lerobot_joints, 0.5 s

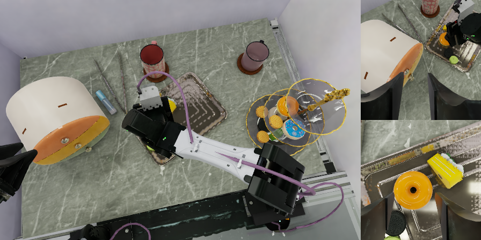R joints 54 119 87 -19 37 35, 371 50 83, 78 5 -62, 8 -100 2, 59. L joints 25 63 91 -69 51 35, 251 294 375, 76 -49 -42, -54 -84 0, 34. Camera 148 3 761, 25 -5 -97, -20 -98 0
{"right_j1.pos": 53.6, "right_j2.pos": 119.2, "right_j3.pos": 86.9, "right_j4.pos": -18.7, "right_j5.pos": 36.6, "right_j6.pos": 34.8, "right_grip.pos": 68, "left_j1.pos": 25.4, "left_j2.pos": 63.1, "left_j3.pos": 90.9, "left_j4.pos": -69.0, "left_j5.pos": 51.0, "left_j6.pos": 34.6, "left_grip.pos": 39}

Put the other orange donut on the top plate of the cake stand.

{"right_j1.pos": 53.6, "right_j2.pos": 121.5, "right_j3.pos": 87.3, "right_j4.pos": -14.7, "right_j5.pos": 40.0, "right_j6.pos": 36.7, "right_grip.pos": 68, "left_j1.pos": 25.4, "left_j2.pos": 63.1, "left_j3.pos": 90.9, "left_j4.pos": -69.0, "left_j5.pos": 51.0, "left_j6.pos": 34.6, "left_grip.pos": 40}
